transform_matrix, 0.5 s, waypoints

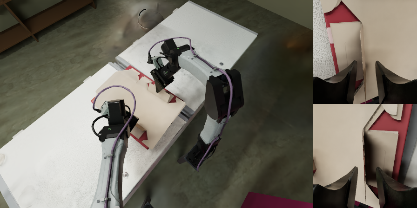R 355 -282 112, 37 40 -84, 8 -91 -40, 32. L 328 -64 105, 43 -33 -84, 8 -92 39, 32. Camera 90 18 777, 29 -31 -91, -72 -69 0
right matrix: 0.926 0.082 0.369 0.355 -0.079 -0.912 0.401 -0.282 0.370 -0.401 -0.838 0.112; gripper: 0.032
left matrix: 0.899 0.077 0.432 0.328 0.235 -0.916 -0.326 -0.064 0.370 0.395 -0.841 0.105; gripper: 0.032

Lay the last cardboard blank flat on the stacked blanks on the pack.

right matrix: 0.937 0.067 0.342 0.345 -0.061 -0.935 0.350 -0.297 0.343 -0.348 -0.872 0.149; gripper: 0.048
left matrix: 0.897 0.068 0.436 0.326 0.202 -0.942 -0.268 -0.049 0.392 0.329 -0.859 0.141; gripper: 0.048
